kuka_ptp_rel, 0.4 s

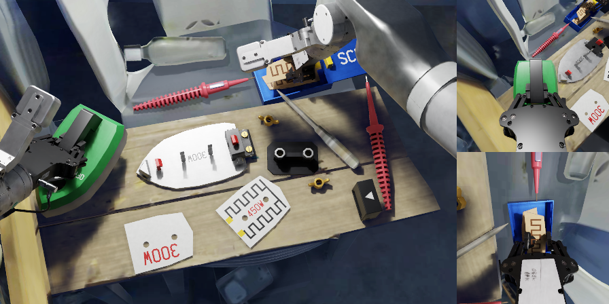R joints 79 16 -111 -35 27 7 50, 621 -163 61, 24 19 -95, 96 5 26, 32. L joints -67 70 81 -101 -71 34 -13, 502 230 191, 54 -46 -71, -65 -76 0, 22. Camera 124 68 1119, 32 -7 -95, -22 -97 0

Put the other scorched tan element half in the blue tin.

R: PTP_REL {A1 -1.85, A2 -1.70, A3 -0.13, A4 3.98, A5 -0.06, A6 -2.10, A7 -0.26}
R: GRIP(26.2)
L: GRIP(0.0)
